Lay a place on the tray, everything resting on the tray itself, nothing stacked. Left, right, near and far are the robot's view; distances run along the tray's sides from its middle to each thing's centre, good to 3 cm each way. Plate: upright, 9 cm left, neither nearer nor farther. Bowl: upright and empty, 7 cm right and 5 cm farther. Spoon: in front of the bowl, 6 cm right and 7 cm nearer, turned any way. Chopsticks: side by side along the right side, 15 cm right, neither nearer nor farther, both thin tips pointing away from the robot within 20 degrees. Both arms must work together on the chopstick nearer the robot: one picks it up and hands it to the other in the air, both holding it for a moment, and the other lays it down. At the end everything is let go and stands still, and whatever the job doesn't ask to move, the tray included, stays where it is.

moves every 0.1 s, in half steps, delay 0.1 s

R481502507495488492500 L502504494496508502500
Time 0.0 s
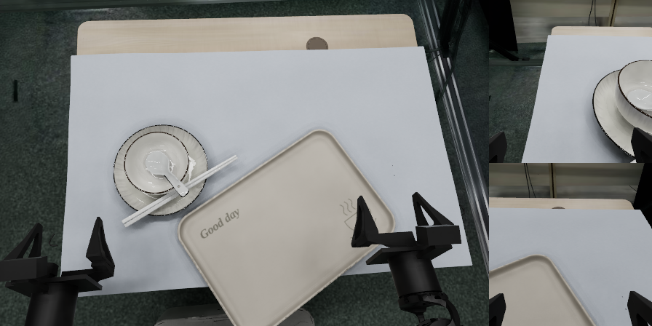C577 R567633267495533594600499506089e573626108 L440636256492535593600499509089e458624097

R465506513489476481500 L499508488490516505500
R460502521490468475493 L497510486487520509491
R466500526490470475493 L493508485487518509491
R466502524490470475491 L499510486487518507490
R462502523490468475495 L499510486487520507495
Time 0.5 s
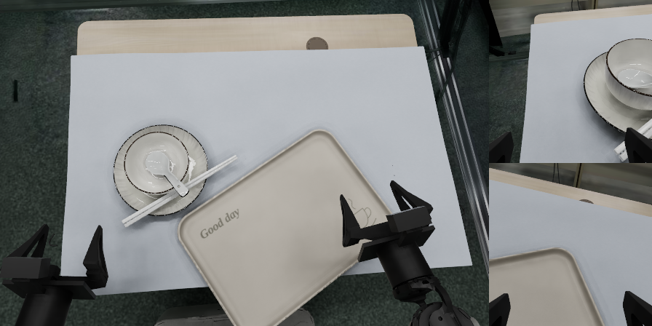C577 R557633270480543588595486528081e586627116 L441638254504543590600503494079e448624096

R464504523490470475493 L497512488487520507493
R468504526490472475500 L495512490487518509500
R468502526490470475494 L497512492487518509492
R468502528490470475500 L498512494487520507495
R472500530492472473493 L498512496489520507493
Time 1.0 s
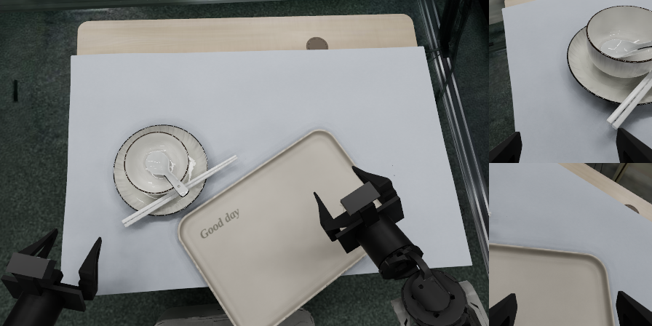C577 R544635273466557575579474556071e605626135 L442641250517553583597507476066e433621097

R472500530492472473495 L496512498489520509495
R472498530490470475493 L496514498487520509492
R474496532492472475500 L496514500487518507495
R473496536492470473494 L494512502489518507493
R467498534490468473500e529464622 L496514502489520507495
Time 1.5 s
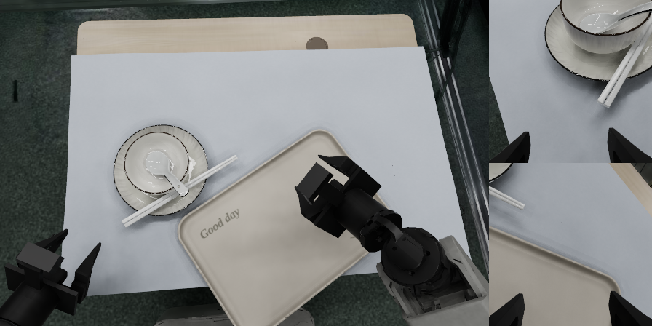C577 R533636277460571558553467578060e619620161 L443645249529563572590509457053e416618103

R467498536490468471493e521460628 L496514502487520509492
R463498539490466469495e514454635 L494512506487518509495
R459498537488464469493e508448641 L494510506489518509493
R457500539486460467500e499444646 L494514506489518509495e433474541
R455502539487458463493e491440650 L494514504489520507492e433470543
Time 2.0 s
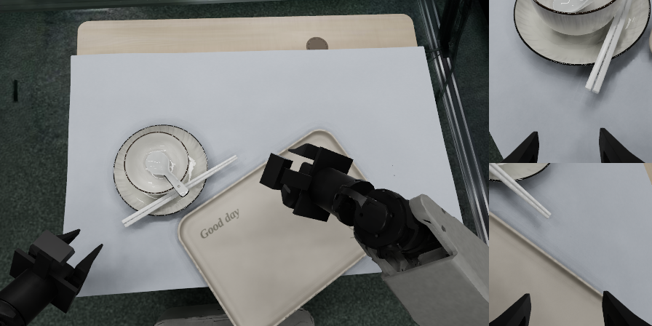C577 R524638280461582542529467590049e621613182 L444650249536572559580508441040e402613111

R453504539485454461500e479438653 L492512505489520507495
R449506536485452459494e467438652 L487510507489518509493
R445508536483450459500e455438651 L493510508489518509495
R443512534483448457493e443440646 L494512506489518509492
R438512532483446457495e430444641 L491510509491518509495
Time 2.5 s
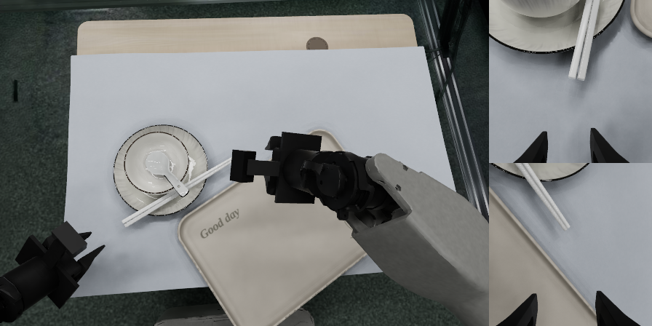C577 R516641282468591526501473596040e617606201 L445654248542580543568504426028e389607122

R438516528483446457493e420446635 L489510509491518509493
R438516528483446457500e415448626 L491508509491520507495
R442516524485450461494e414452612 L491508511491518507492
R448514522489458465500e421456594 L489504513493514508495
R459508519492468473500e434462573 L491502513496510506500
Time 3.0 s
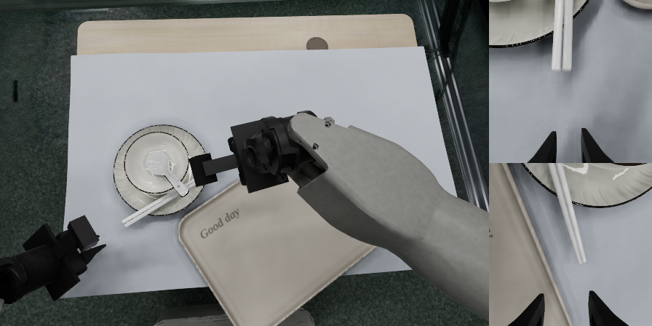C577 R506647283486599507465489593030e606599219 L445658248544586528555499416015e381602132

R473496518497482486500e461472545 L493498510498506504500
R483496515498490494495 L501500510e493494516
R493506510498492494495 L507502511
R494510506497492492500 L509504513
R486508499497490492500e482476527 L507504515
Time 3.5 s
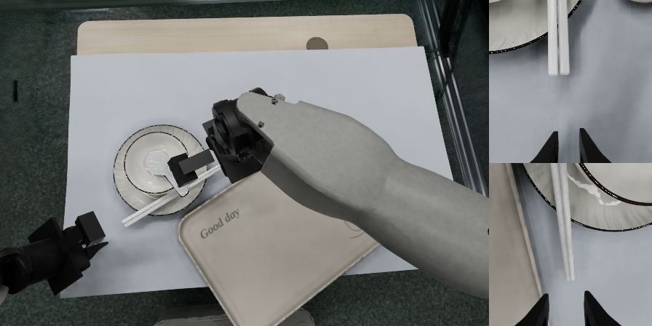C577 R502648284495600502453496588025e598594228 L446659249543587524551498414015e380601136

R484504505499490492500e482472531 L509504515
R487498513498490494500 L511504511
R491494515 L505502508
R498498506 L499498508
Re499488508 L495498508
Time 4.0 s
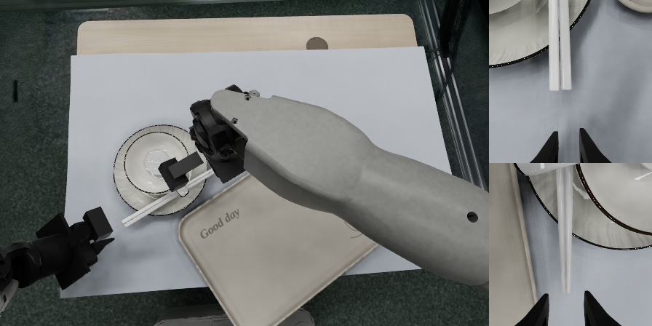C577 R499649284499600500447499585025e595591232 L448660250544587524551498414015e381603138

Re501488508 L496498506
R502498506
R503496510
R503496508
R504498506
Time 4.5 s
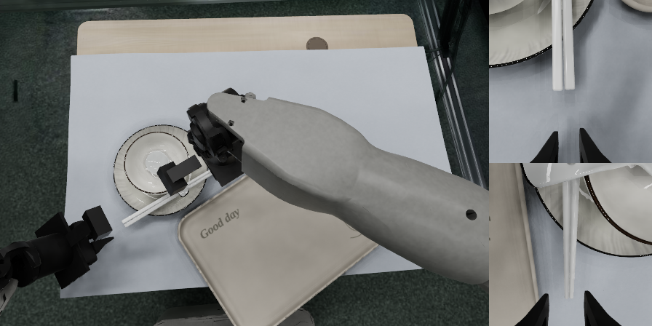C577 R498650283499600499446500584025e595590233 L448660251543587524551498414015e381603138

R504500506
R504500506
R504500506
R504500506
R502498504
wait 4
L508504503
L514508505500498500500
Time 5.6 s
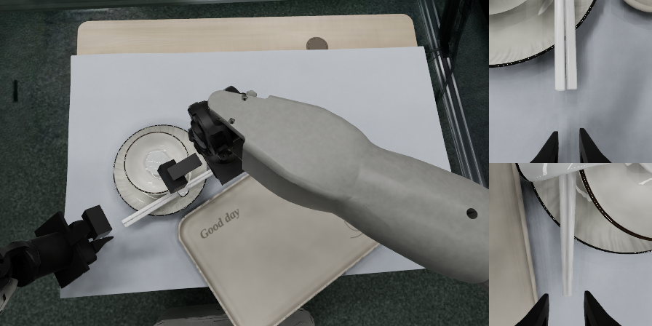C577 R499650284499600500446500584025e595590233 L448660251543587525552499415015e382604138

L518508507
L518506505
L514506507
L511504509502498500500
L512504507
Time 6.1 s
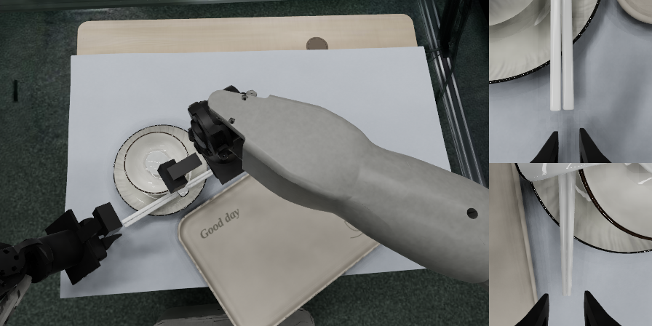C577 R499649284499600500446500584025e595589233 L451662253542587526553500415015e384606139

L508502503
L504502500
hold
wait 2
L511500509
L523500516
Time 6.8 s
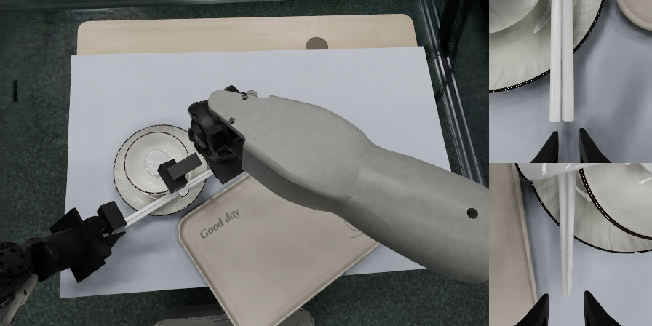C577 R499649284499600500446500584025e595589233 L452662253542587526553500415015e385607140

L533498520
L535496521
L519496513500500500485
L508498505500500500485
L500500500500500500494
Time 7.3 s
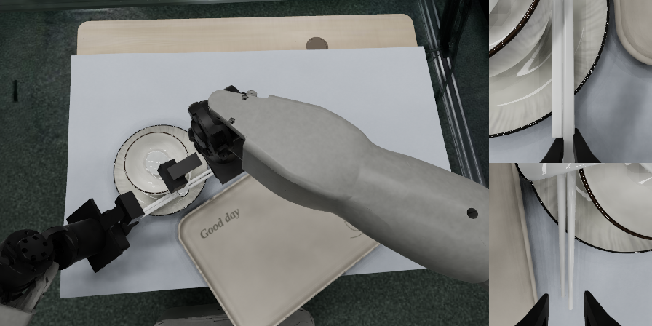C577 R499649284499600500446500584025e595589233 L459662257543587526553500416006e389610144

L498502498498500500495
L500502498498500500494
L506490472500502500495
L512478445
L512486451
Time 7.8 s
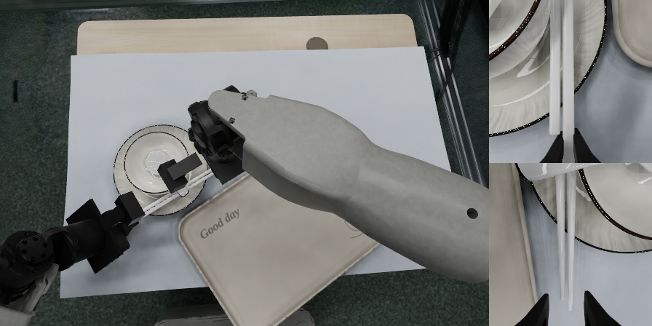C577 R499649284499600500446500584025e595589233 L459660255542587527554501416006e388610143

L510494443496508500495
L509486436498510500495
L511478435500512500495
L507460434498520500495
L505434438498526500495
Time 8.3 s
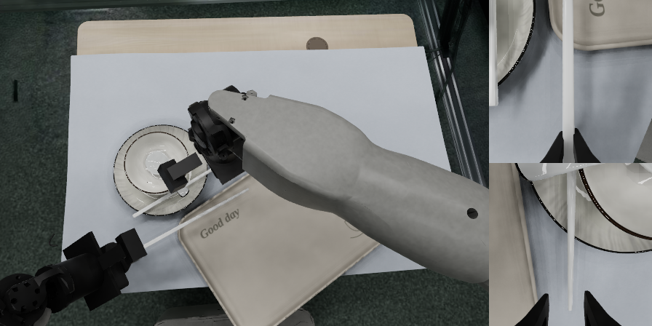C577 R499649284499600500446500584025e595589233 L462655240544587523546500411006e381602136

L498410444500530500495
L491406455502530500495
L494446469500518500495
L497484488500506502495
L502504494
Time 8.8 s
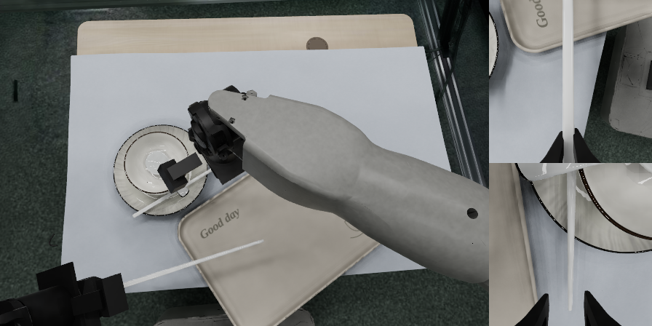C577 R499649284499600500446500584025e595590233 L461638231547587515529500404006e371590136

L504502496
hold
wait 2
R500530502
R498554504500502498500
R498562500
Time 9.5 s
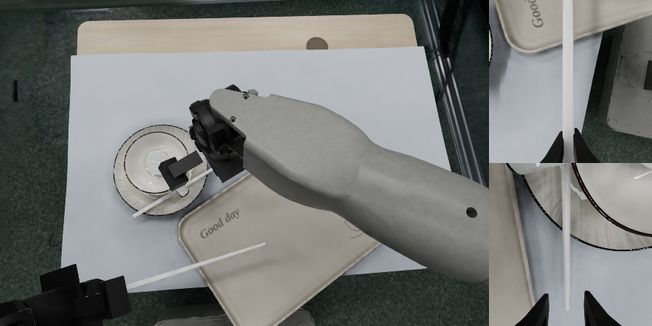C577 R499651286499600501448499585025e594590233 L462639230548587514529500404006e371590136

R493556489
R493542489
R494528494e494500502
R496514496500500500474e498496504
R498502498498500500474
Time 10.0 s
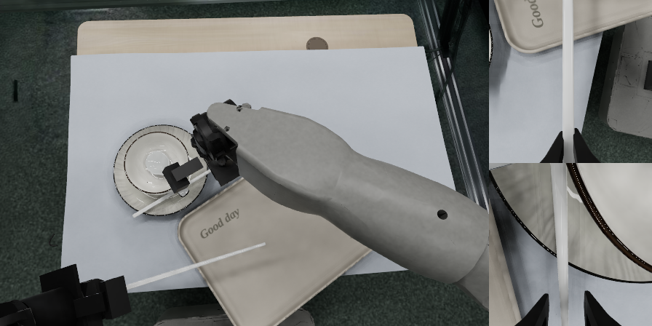C577 R499663284501600500448501585011e592593231 L462639230548587514529500404006e371590136

R498496504500500502488
hold
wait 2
R504480494
R513460491
R512468497
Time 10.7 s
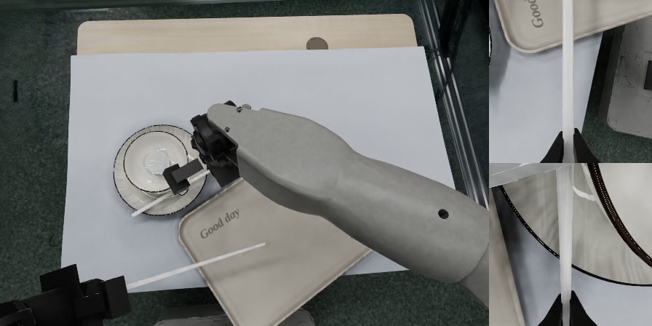C577 R499659283500600499447501585005e593592232 L462639230548587514529500404006e371590136

R508486507
R504500502
R502502496
R500502496
R500504496
R500504496
R500504496
R500504496
hold
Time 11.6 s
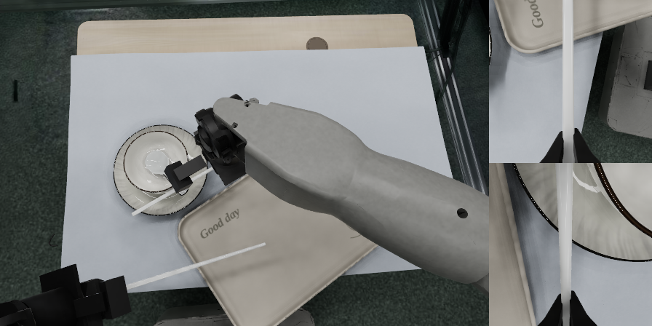C577 R500656285499600500448499585004e595591232 L462639230548587514529500404006e371590136

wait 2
R529498512500486498496
R556496524500474498496
R562494531500478500496
R568486531500476500496
R568480525500468498496
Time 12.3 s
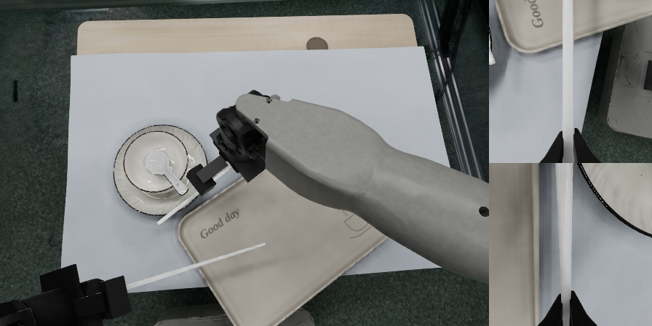C577 R511657287500600499433501575004e601588232 L462639230548587514529500404006e371590136

R549484518502478498496
R541484509502478496496
R538484501499468492496
R540478495499462490496e529458512
R542470501501464492496e533454512
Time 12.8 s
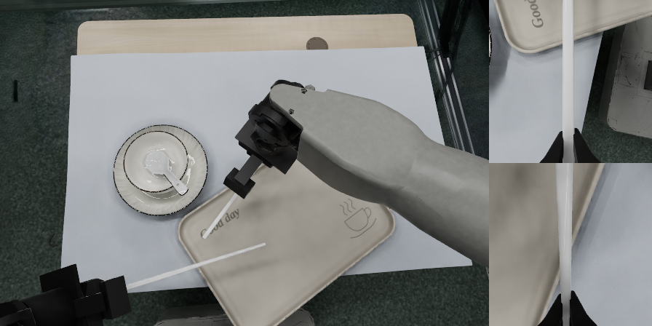C577 R521655287506600498416506554004e609582232 L462639230548587514529500404006e371590136

R548466507501464492496
R550472508501464492496
R548480503501464490496
R550488500499464490496
R550492504499462490496
